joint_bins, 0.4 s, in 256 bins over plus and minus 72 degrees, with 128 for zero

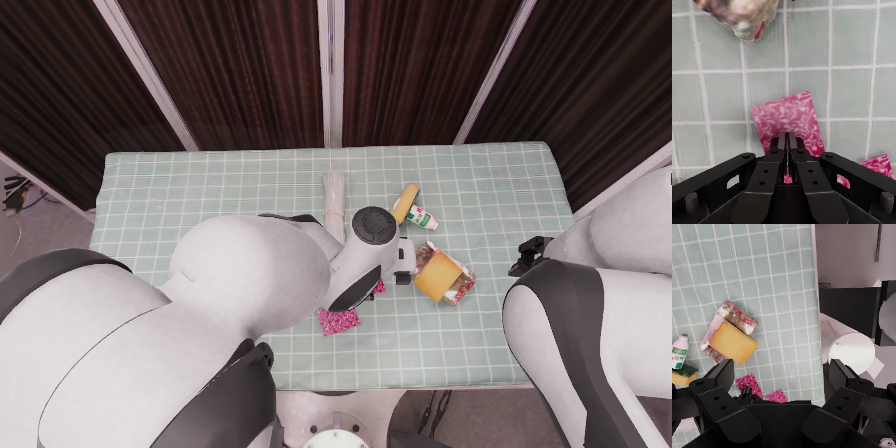R joints -1 -40 -1 -154 1 113 46, 329 -253 311, -3 2 -100, -100 4 3, 85. L joints -22 26 -10 -134 10 160 0, 429 -39 22, 1 -3 -100, -100 -8 -1, 1. Camera 186 12 886, 40 3 -92, 7 -100 0

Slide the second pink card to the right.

128 128 128 128 128 128 128 255 126 129 128 130 128 127 125 1
